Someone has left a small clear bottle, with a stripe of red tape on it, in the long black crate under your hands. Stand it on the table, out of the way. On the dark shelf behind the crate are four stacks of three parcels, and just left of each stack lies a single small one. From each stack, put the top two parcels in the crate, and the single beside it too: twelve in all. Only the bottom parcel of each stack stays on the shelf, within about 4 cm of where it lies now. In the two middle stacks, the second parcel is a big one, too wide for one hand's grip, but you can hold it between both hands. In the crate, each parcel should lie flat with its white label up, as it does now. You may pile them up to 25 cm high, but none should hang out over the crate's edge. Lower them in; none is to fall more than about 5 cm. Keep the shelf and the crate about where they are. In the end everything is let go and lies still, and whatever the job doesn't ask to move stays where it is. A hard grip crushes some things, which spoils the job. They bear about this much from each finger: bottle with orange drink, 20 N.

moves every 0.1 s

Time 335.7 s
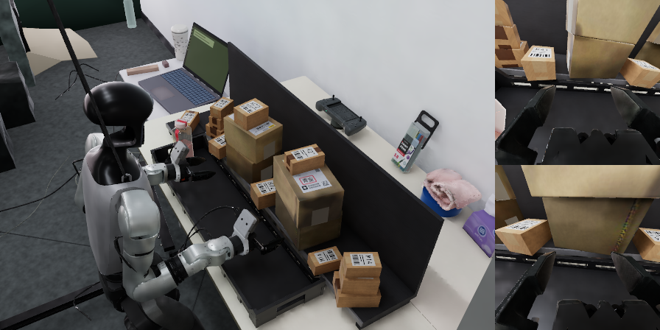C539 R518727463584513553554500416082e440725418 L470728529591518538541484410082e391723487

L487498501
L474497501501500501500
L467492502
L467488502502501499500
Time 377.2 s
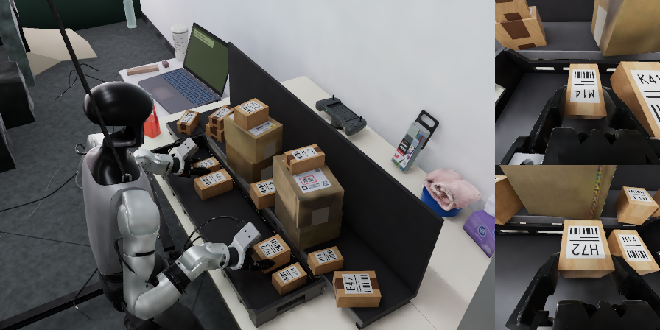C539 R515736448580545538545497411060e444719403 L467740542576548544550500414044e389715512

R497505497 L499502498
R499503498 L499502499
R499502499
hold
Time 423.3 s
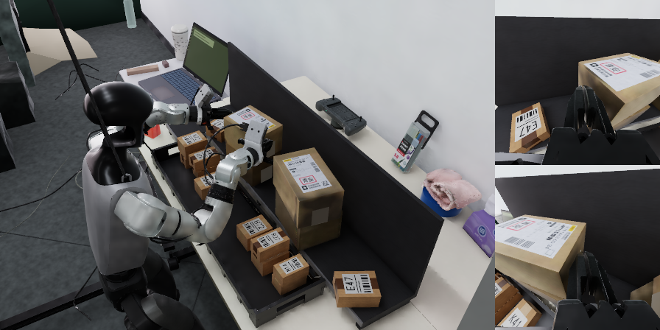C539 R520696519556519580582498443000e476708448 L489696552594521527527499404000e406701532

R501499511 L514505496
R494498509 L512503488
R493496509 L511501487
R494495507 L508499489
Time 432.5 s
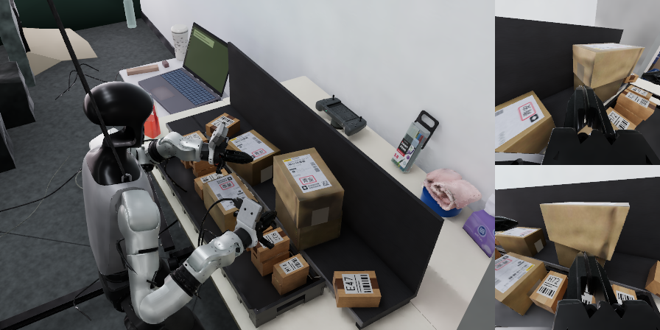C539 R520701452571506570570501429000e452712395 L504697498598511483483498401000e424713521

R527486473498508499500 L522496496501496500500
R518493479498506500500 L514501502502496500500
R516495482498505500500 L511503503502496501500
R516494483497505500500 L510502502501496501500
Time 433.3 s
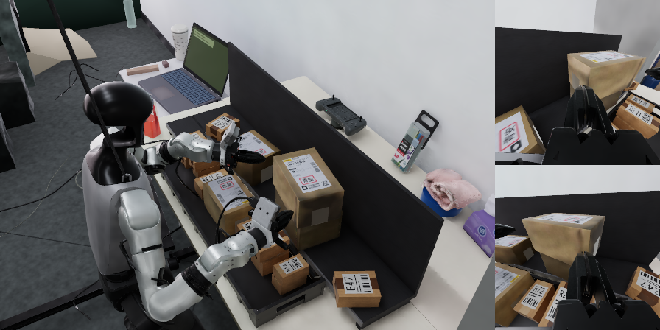C539 R528695446573504568568502427000e458709394 L511694494598509483483498401000e433712518

R511496486497504500500 L507503503501496501500
R511497486497505500500 L507501503501496501500
R511496486497505499500 L507501503502496501500
R509498487497505499500 L505503504502496501500
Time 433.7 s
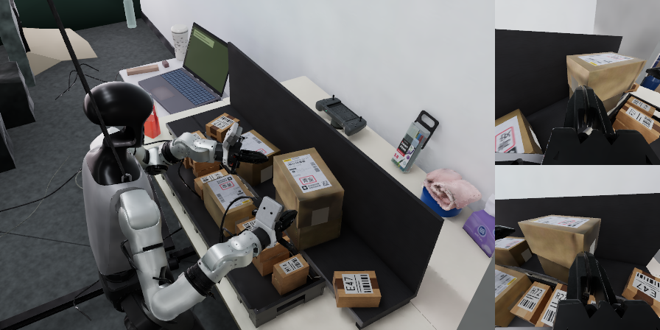C539 R530693444574504567567502426000e459708394 L513693493598508484484498401000e434711517

R507499488496504499500 L503504505502496501500
R506499489496504499500 L502504506502496501500
R506500489497504499500 L502504506501497501500
R506500489497504500500 L502504505501497501500
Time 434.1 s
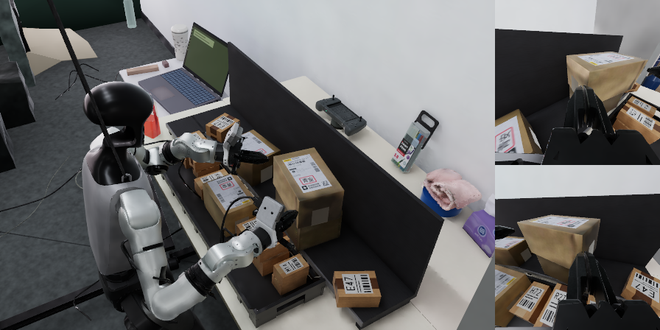C539 R531693444574505567567501426000e460707394 L513693493598509484484498401000e435711517

R506500489497504500500 L502504506501496501500
R504501491498504500500 L501503504501497500500
R502501495 L501502502
R501500497
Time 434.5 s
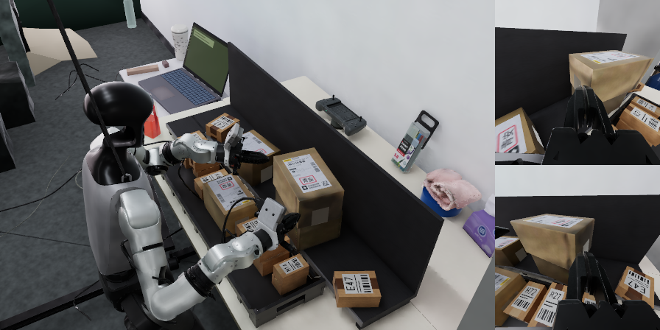C539 R532693442576506565565500424000e460707393 L513694494599509487487499401000e435711517

hold
hold
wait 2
R511500504 L511500503
R523500508 L522500507
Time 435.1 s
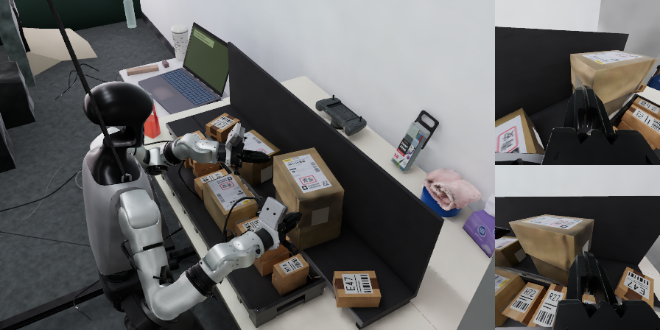C539 R534692442576505565565500424000e461706394 L516694495599509487487499401000e436711516

R531502511 L530500509
R532505511 L531501509
R532506511 L532501510
R532505511 L532501510
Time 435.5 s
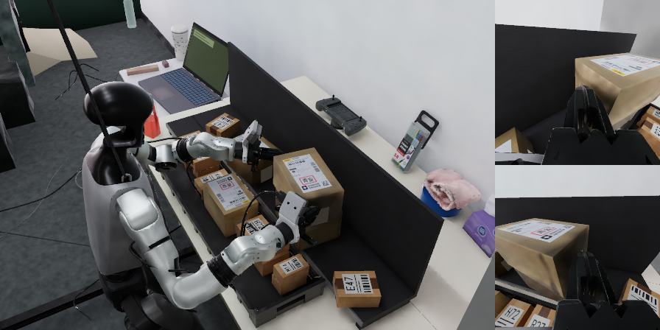C539 R545692446576505565565500424000e470705399 L527694498599509487487499401000e442707515

R518505512 L522501501
R505504514 L512501493
R496502517 L506499486
R495498519 L506496485
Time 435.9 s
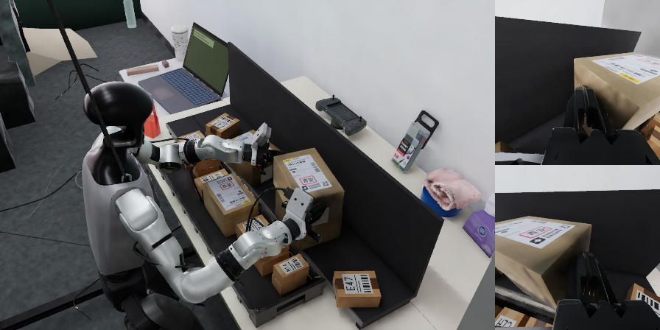C539 R548694450577507563563500423000e474705402 L531695496599510488489498401000e446705512

R496498513 L504496490
R496498511 L501496491
R495498511501496499500 L500496490501504500500
R495498511501496499500 L500496490500504500500
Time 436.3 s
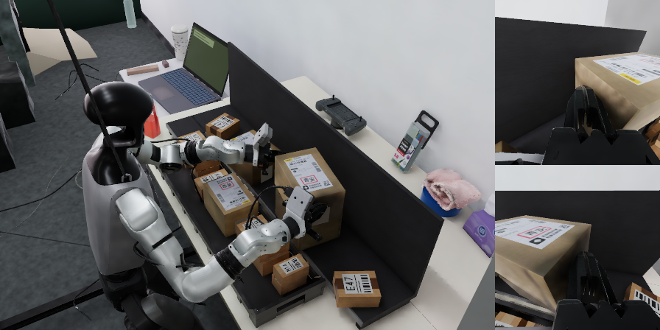C539 R548694450579507561561498421000e474705403 L532695496599510491491499400000e447704511

R495493511501496500500 L500491490500504499500
R495489510501496500500 L500487490500504499500
R494481509501495500500 L500479490500504499500
R495473508502495499500 L499472490499504498500
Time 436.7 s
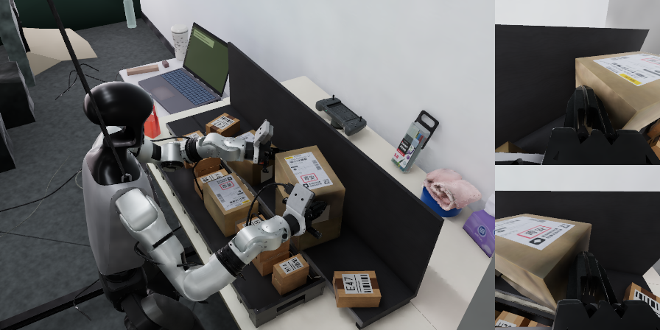C539 R548691451579509561562498421000e475704403 L532693497599511492492501400000e447703511

R495477508502496498500 L499477489499505498500
R495487508502496499500 L499486489498505499500
R495492508502497499500 L499492488498505499500
R496492507502497498500 L499492488499504498500
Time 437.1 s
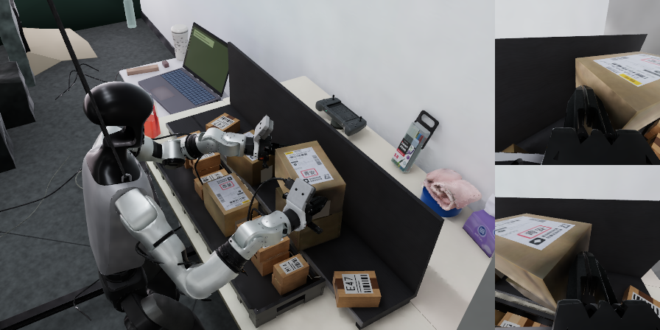C539 R548689451578509561562499421000e476702403 L532690497599512492492501400000e448701512

R496491507502497498500 L499491488499504498500
R496491507502496498500 L499491488499504498500
R496493507502496498500 L500494488499505498500
R496496506502496499500 L500496489499505499500
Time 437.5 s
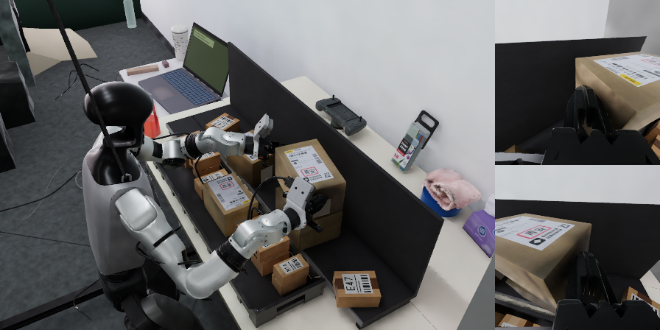C539 R548688451579508561561498421000e476702403 L532689497599511492492501400000e448701512

R496496506502497499500 L500496490499504499500
R496497506501497499500 L499497490499504499500
R496498507501497499500 L499498490499504499500
R496497507501497499500 L499497489499504499500
R496497507501497499500 L500497490499504499500
R496498507501496500500 L500498490499504499500
R496498507501496500500 L499498490499504499500
R496498507501497500500 L499498490499504500500
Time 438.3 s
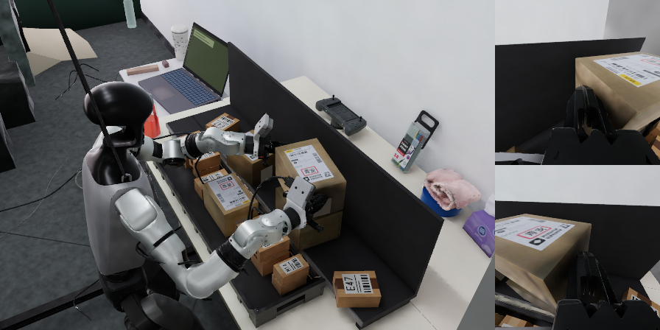C539 R548687451579507561561498421000e476702403 L532688497599510492492501400000e448701512

R496498506501497500500 L499498489499504500500
R496498507501497500500 L499498489499504500500
R496498507501496499500 L500497490499504499500
R496498507501496499500 L500497490499504499500
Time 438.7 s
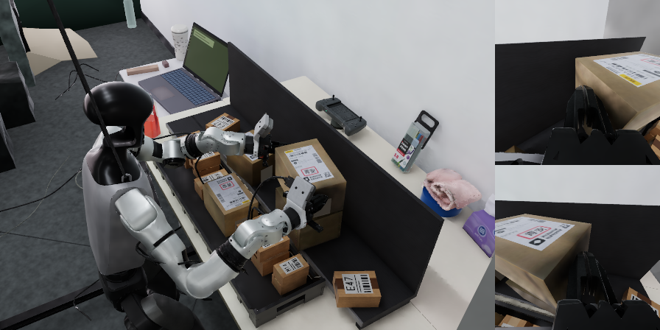C539 R548687451579508561561498421000e476702403 L532689497599511492492501400000e448701512

R489497508501496499500 L493496491499504499500
R483496509501496500500 L487495492499504499500
R472495512501494500500 L476494494499506499500
R464495514501492500500 L469494496499507500500
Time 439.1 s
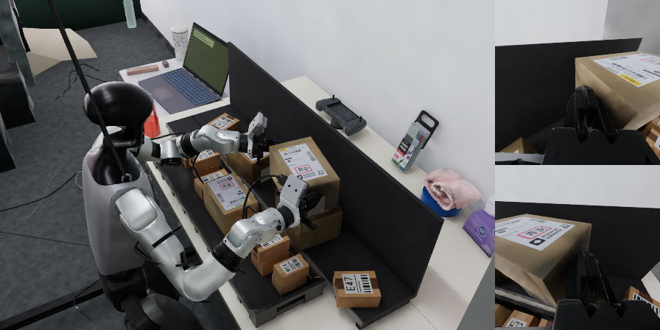C539 R543686452578507563563498422000e475703402 L527688498599510491491501400000e445703515

R460494515502490500500 L464493497499508500500
R460494515502489500500 L463492496499509499500
R460495515502487500500 L462493496499510499500
R460496515501486501500 L462494496499510499500
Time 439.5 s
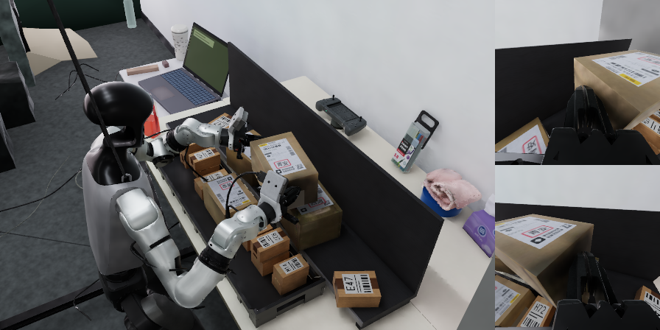C539 R531684456571506570570498429000e471704399 L514686502599510486486501401000e437706521

R462497516501485501500 L463495496498510500500
R462499517501484501500 L463497496498510500500
R464502517500485501500 L462499497498509500500
R464504518500485501500 L462500497499509500500
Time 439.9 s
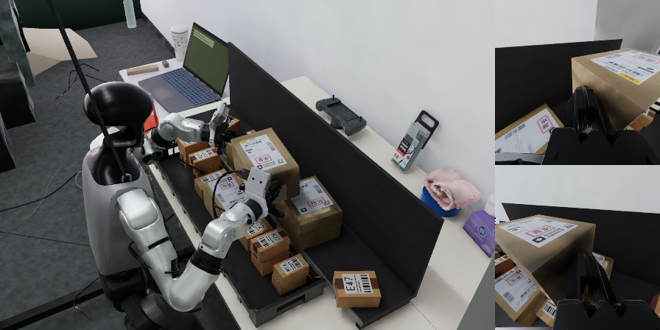C539 R521684460561506579579498439000e468705397 L502686505598510482482500402000e426708525

R465507520500485501500 L463502498499507499500
R466510521501486502500 L464505500499506499500
R468514523501487502500 L466508502498506499500
R468517524500487502500 L468509502499506499500
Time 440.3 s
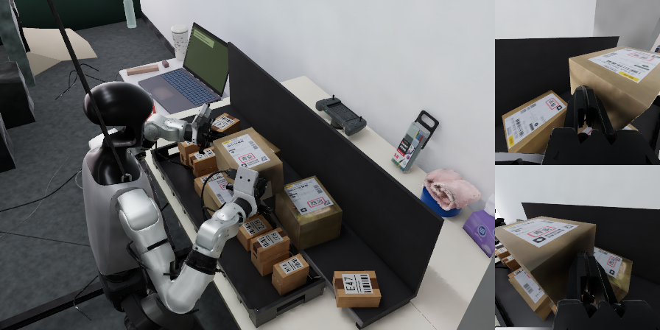C539 R513686466552505585585498448000e466708398 L490690509597511480480499402000e413710526

R471522523500489501500 L471513503499505498500
R471525523500490501500 L474517504500505498500
R478518517500492501500 L484509500501505497500
R480518515500493501500 L489509499501505497500
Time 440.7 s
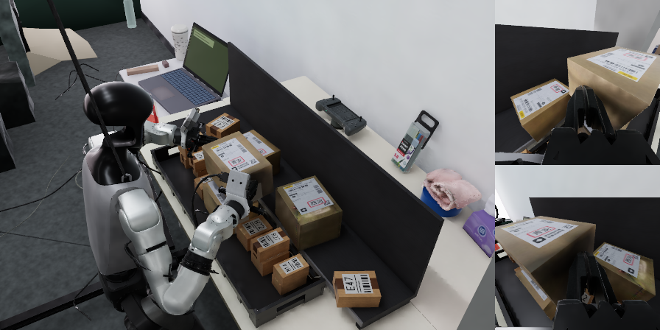C539 R508693471549505587587498451000e463711400 L482695513597510480480499402000e400712523

R481521514500494501500 L490513498501505498500
R480524515500493502500 L490518499500504500500
R483515512500493501500 L493511497501504499500
R485513509501494502500e494500497 L496510495500504500500
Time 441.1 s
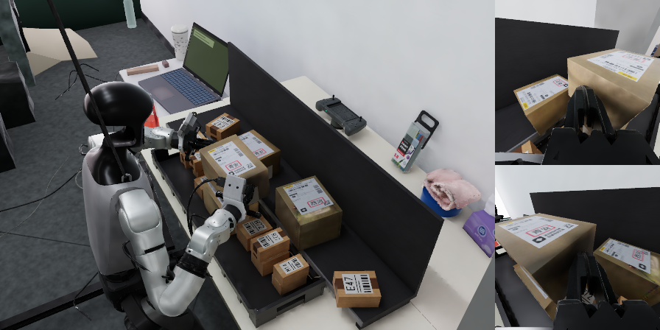C539 R506698474548506587588497452000e460714400 L480700515598509480480499402000e396713520

R486514508501494502500e494500496 L496511493500505500500
R487514508501494502500 L496513492500505501500
R488511508501494501500 L496512492500505501500
R487511507501495502500 L497512491499505501500
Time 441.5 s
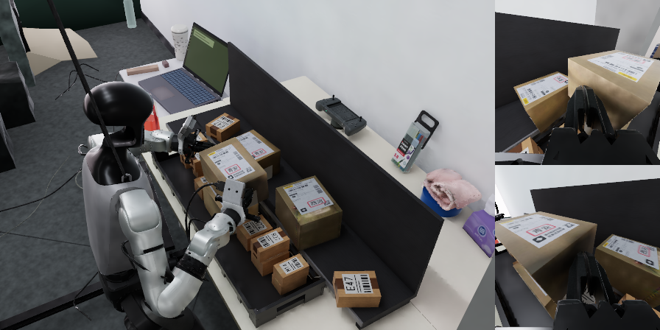C539 R505702474548506588588497452000e458714399 L480703516598509480480500402000e394714518

R487511507501495502500 L497512491499505501500
R487510507501495502500 L496512491499505501500
R487508507501494502500 L496510491500505501500
R487507507501494502500 L496508490500505501500
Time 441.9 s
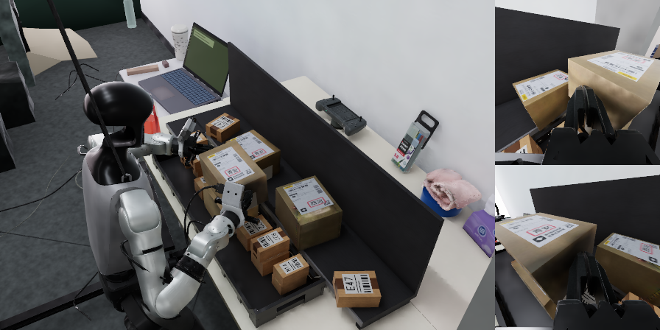C539 R505704475548505588588497452000e457715400 L479705516598508480480500402000e393715517

R488506506500494502500 L497506490500505502500
R488506506500494503500 L497505490499505502500e496496503
R488506506500494503500 L497505490499505502500
R487506506500495503500 L497505490499505502500
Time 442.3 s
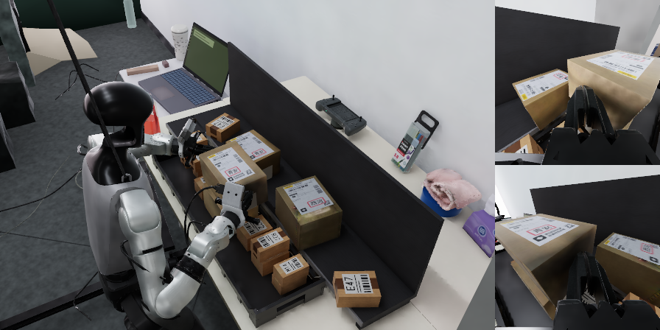C539 R505704475548505588588497452000e457715400 L479706516598508480480500402000e393714517

R487505506500495503500 L497504490499504502500
R487505506500495503500 L497504490499504502500
R487505506500494503500 L497504490499505502500
R487505506500494503500 L497504490499505502500
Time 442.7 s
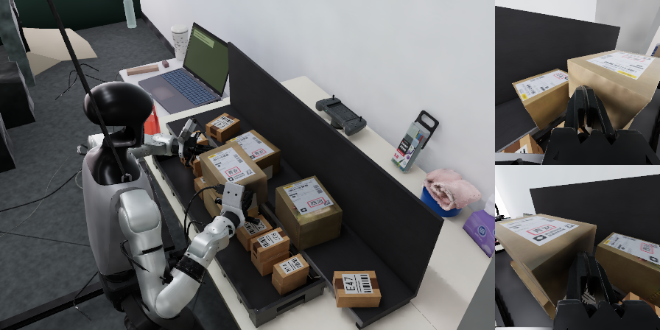C539 R505704475548505588588497452000e457715400 L480706516598508480480500402000e393714517

R487505505500494503500 L497504490499505502500
R487505506500494503500 L497504490499505502500
R487504506500494503500 L497504490499505502500
R487505506500494503500 L497504490499505502500
R489505502500494503500 L495504493499505502500
R491504499500494503500 L493504497499505502500
R493501496500495503500 L491500500499504501500
R497497494500496502500 L491496504
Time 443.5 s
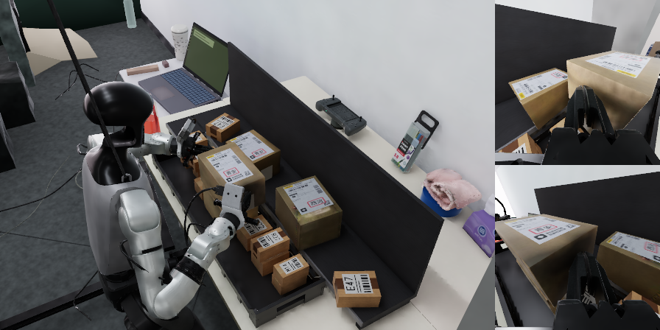C539 R503704474543506590590498457000e456714398 L478706516597508476476499403000e392713517

R500490489 L489490509
R504486484 L488485514
R509485480499503501500 L487484519501498503500
R510485479499504502500 L486486521500497504500
